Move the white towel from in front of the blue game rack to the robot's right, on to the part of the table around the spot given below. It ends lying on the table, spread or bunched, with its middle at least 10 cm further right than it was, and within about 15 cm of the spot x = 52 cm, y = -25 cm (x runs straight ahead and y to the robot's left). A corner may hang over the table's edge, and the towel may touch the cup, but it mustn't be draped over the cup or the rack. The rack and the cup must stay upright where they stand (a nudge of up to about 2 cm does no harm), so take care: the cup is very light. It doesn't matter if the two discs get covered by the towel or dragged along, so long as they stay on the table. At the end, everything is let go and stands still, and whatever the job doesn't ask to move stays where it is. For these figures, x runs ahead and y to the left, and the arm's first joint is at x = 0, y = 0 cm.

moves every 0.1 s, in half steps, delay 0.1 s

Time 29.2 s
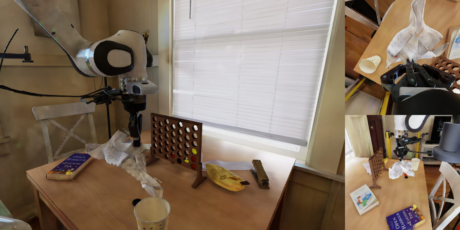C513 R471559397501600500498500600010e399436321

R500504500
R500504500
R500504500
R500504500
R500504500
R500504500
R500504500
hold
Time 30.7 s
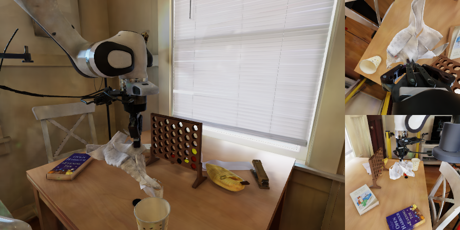C513 R472560396501600500501500600010e399436322

R581500490501530502490
R585502489502530503490
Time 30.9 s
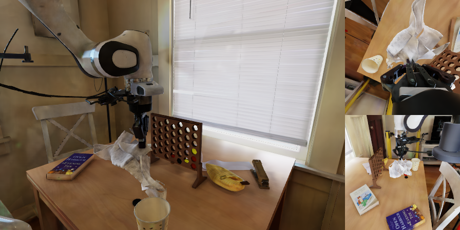C513 R478560395502600500508500600010e401437322

R593502487500532504490
R577502492501526506490
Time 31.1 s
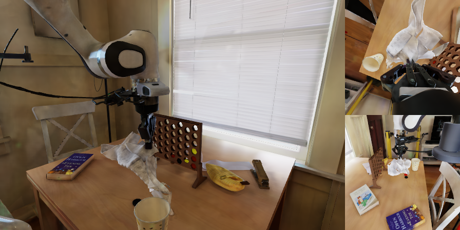C513 R483560393503600499516500599010e403438324

R577502487501528506490
R578502482503530505490
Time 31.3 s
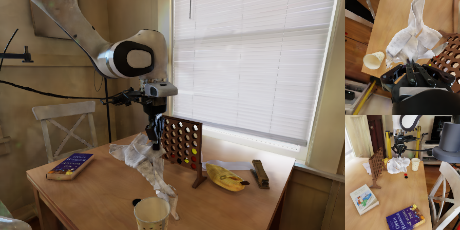C513 R490560391503600499522501597010e405439325

R585500473503532505490
R569500478503526505490
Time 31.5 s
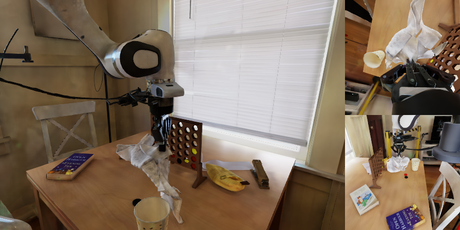C513 R495560389503600499529501596010e408440326

R567502472503526505490
R569504466503528505490
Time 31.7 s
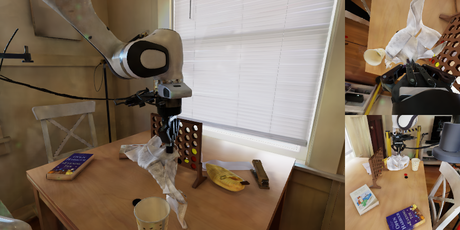C513 R501560386503600499535500594010e410441327

R573504459503532505490
R561504466504526507490
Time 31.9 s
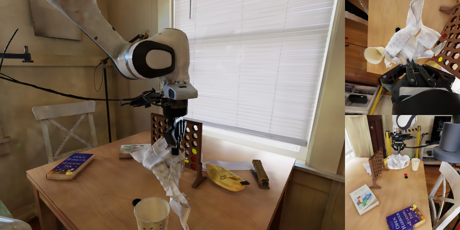C513 R505560383503600498542501591010e412442327

R555524468504528507490
R553544472504530507490
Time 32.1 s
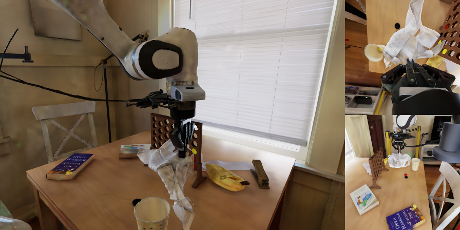C513 R510561379502600498548501588010e414443327

R554560469503534505490
R546552479505526504490
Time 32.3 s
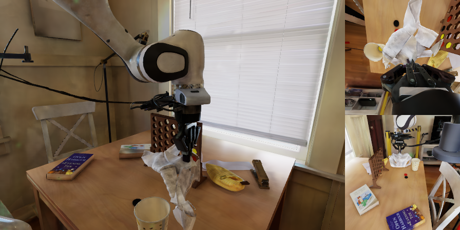C513 R513564375501600498554501584010e416445328

R540564489506526501490
R535576499507528500490
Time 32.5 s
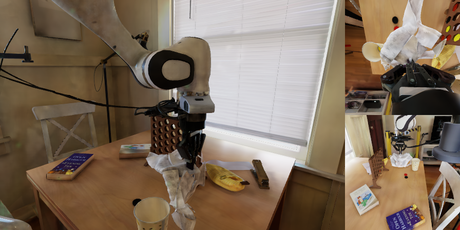C513 R515568372500600497560502580010e419447330

R531590500506532499490
R527578502504526500490
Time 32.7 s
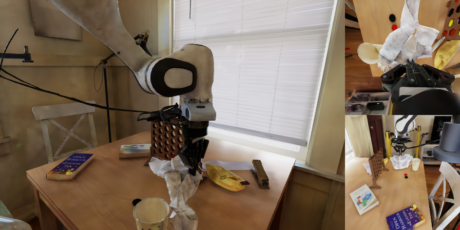C513 R517573372499600498565502576010e421449331

R521584503504518500490
R516592507506510501490
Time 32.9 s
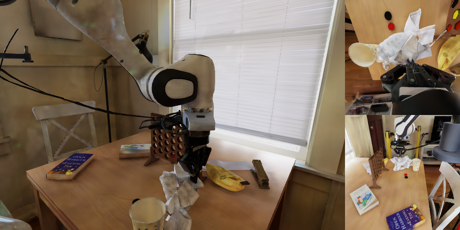C513 R518578371500600498569502572010e423451333

R509590506506506501490
R500604507505504504490
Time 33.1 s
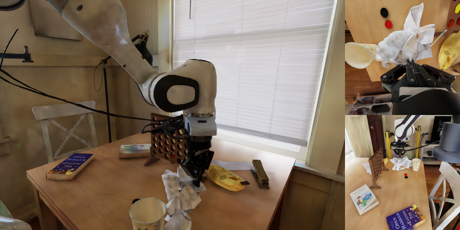C513 R520581371501600498571500571010e425453334

R491618508503502505490
R484624508504500507490
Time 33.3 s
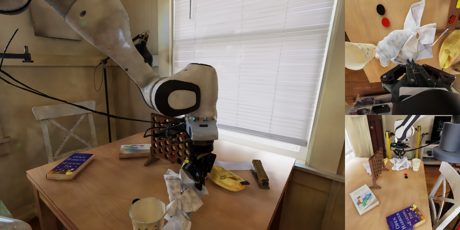C513 R522583371503600499572499570010e426455335

R481624512504500507490
R477604512504498510490
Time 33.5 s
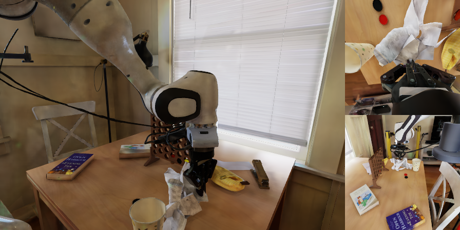C513 R523588370504600498572498569010e428457336

R468588513505498511490
R464582511503498512521
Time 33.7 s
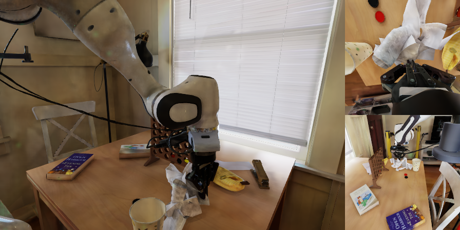C513 R524589371505600499572498569010e429458337

R461580510503498512521
R461580510503498512521
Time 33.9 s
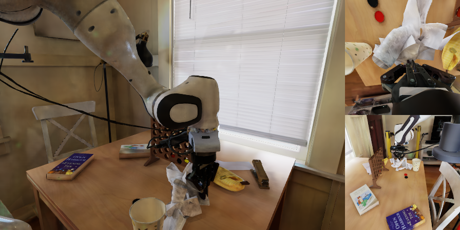C513 R525590371505600499572497569014e429459337

R457580506503498512512
R452580502502498515500
